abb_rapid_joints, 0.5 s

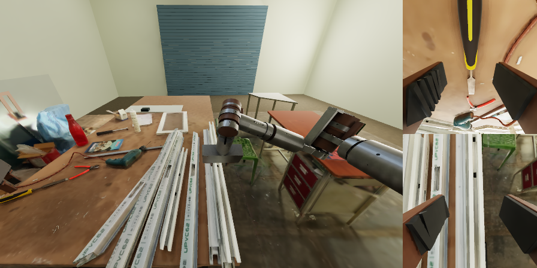R joints -3 84 25 -84 51 110 77, 611 -80 190, 51 -3 -86, -2 -100 2, 59. L joints -32 13 59 -36 -131 81 -90, 591 886 77, 13 -18 -98, 80 60 0, 52. Torso joints 348. Base. Camera 145 0 607, 87 0 -50, -1 -100 0
T_ROB_R: MoveAbsJ [-3.3,84.1,24.7,-84.2,51.3,109.6,77.5], vmax, fine, tool0;
T_ROB_R: g_MoveTo 58.7;
T_ROB_L: MoveAbsJ [-31.9,13.1,58.6,-36.5,-130.7,80.8,-90.2], vmax, fine, tool0;
T_ROB_L: g_MoveTo 52.2;
Set_torso [348.2];
Set_base [0.0,0.0,0.0];

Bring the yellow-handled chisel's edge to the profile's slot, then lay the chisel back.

T_ROB_R: g_MoveTo 56.9;
T_ROB_L: MoveAbsJ [-37.4,13.0,58.0,-36.5,-126.5,84.3,-91.7], vmax, fine, tool0;
T_ROB_L: g_MoveTo 52.5;
